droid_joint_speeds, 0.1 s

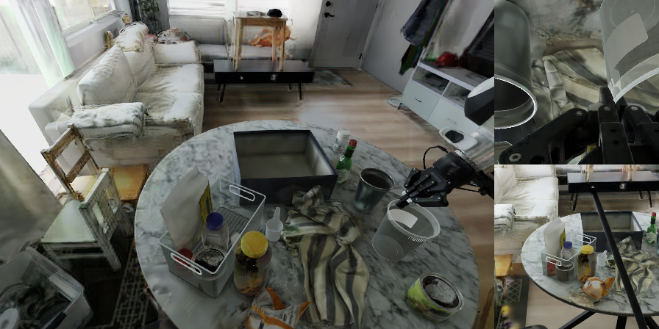R joints -26 0 -8 -146 53 136 -121, 420 -171 137, 33 42 -85, -71 71 7, 5. Camera 370 431 585, 58 -53 -62, -65 -76 5

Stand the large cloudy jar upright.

[0.00, -0.04, 0.00, -0.04, 0.03, 0.03, -0.05, 0.55]
